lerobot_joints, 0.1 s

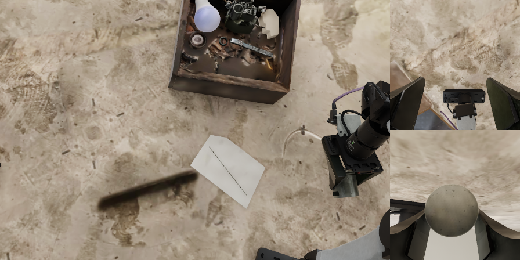R joints -1 110 74 -72 8 -24, 236 -444 64, -31 -14 -94, 40 -92 0, 57. L joints 12 86 110 -88 6 10, 269 447 310, 44 -1 -90, 0 -100 2, 87. Camera 11 3 866, 27 -9 -96, 30 -94 17
{"right_j1.pos": -1.5, "right_j2.pos": 109.5, "right_j3.pos": 73.7, "right_j4.pos": -72.3, "right_j5.pos": 8.2, "right_j6.pos": -23.6, "right_grip.pos": 65, "left_j1.pos": 12.0, "left_j2.pos": 85.8, "left_j3.pos": 109.5, "left_j4.pos": -88.4, "left_j5.pos": 5.9, "left_j6.pos": 10.3, "left_grip.pos": 100}

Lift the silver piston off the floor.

{"right_j1.pos": -1.4, "right_j2.pos": 107.5, "right_j3.pos": 76.1, "right_j4.pos": -77.2, "right_j5.pos": 8.0, "right_j6.pos": -23.6, "right_grip.pos": 18, "left_j1.pos": 12.0, "left_j2.pos": 85.8, "left_j3.pos": 109.5, "left_j4.pos": -88.4, "left_j5.pos": 5.9, "left_j6.pos": 10.3, "left_grip.pos": 100}
